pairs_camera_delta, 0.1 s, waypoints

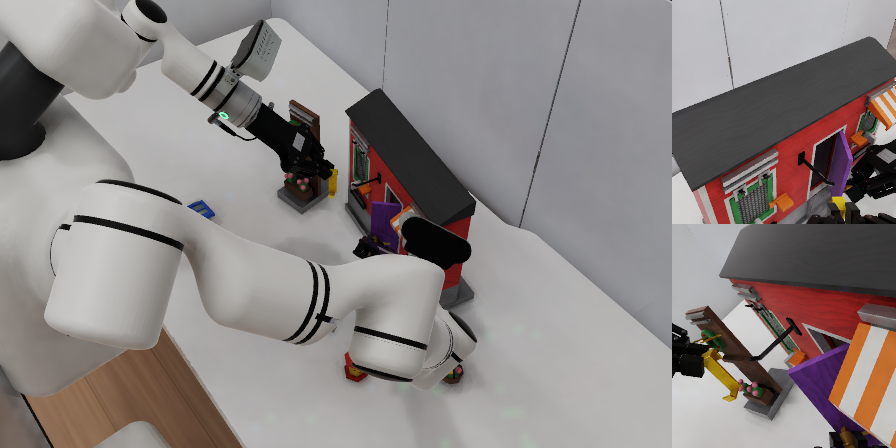R 57 31 1195, -19 -33 93, 86 40 32, 12. L -16 -80 1166, 75 54 38, -19 72 -67, 9. Camera 989, 0 -68 -73

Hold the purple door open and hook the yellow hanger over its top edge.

R: position x=+1 y=-1 z=+1 rotation rx=-0.1 ry=+0.1 rz=+0.0 grip=-7 | L: position x=-9 y=+12 z=-1 rotation rx=-1.0 ry=-2.1 rz=-0.2 grip=-7
